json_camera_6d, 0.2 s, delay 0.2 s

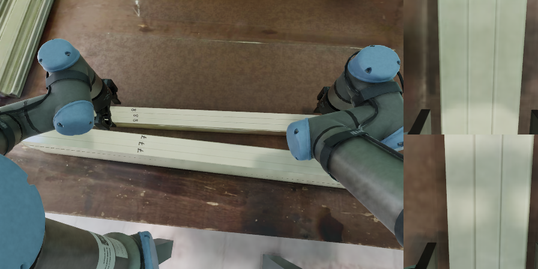R 343 -31 773, 8 33 94, -8 94 -32, 73. L -274 -64 833, 7 33 94, 8 -94 32, 74. Camera 783, -8 -33 -94
{"right": {"position": [0.343, -0.031, 0.773], "rotation": [0.994, 0.053, -0.100, -0.083, 0.944, -0.321], "gripper": 0.073}, "left": {"position": [-0.274, -0.064, 0.833], "rotation": [-0.994, -0.053, 0.098, 0.082, -0.943, 0.322], "gripper": 0.074}}

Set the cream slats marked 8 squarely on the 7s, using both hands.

{"right": {"position": [0.344, -0.026, 0.783], "rotation": [0.994, 0.053, -0.100, -0.082, 0.943, -0.322], "gripper": 0.074}, "left": {"position": [-0.273, -0.059, 0.843], "rotation": [-0.994, -0.051, 0.098, 0.081, -0.943, 0.323], "gripper": 0.074}}
